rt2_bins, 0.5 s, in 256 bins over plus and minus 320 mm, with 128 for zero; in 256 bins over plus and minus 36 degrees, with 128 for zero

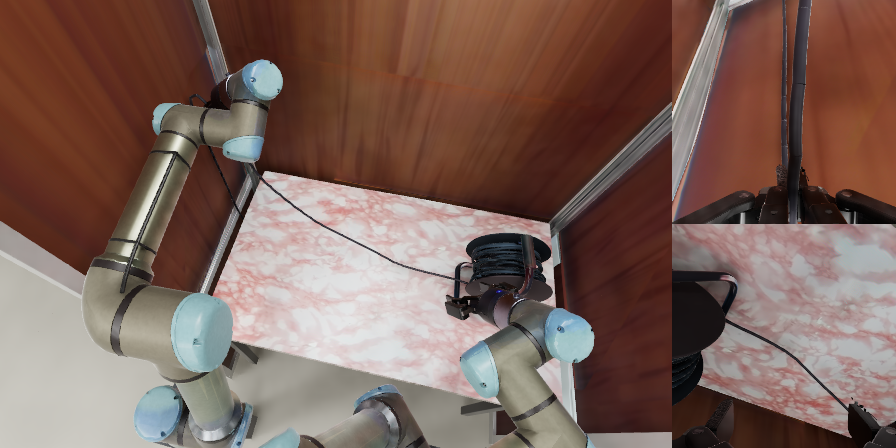R 396 -336 339, 47 30 -83, -53 85 0, 87. L 692 383 489, 28 71 -65, -93 37 0, 7. Camera 40 -106 1181, 49 11 -87, 22 -98 0

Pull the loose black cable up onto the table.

0 128 128 128 128 128 128 4 126 128 139 122 98 132 255
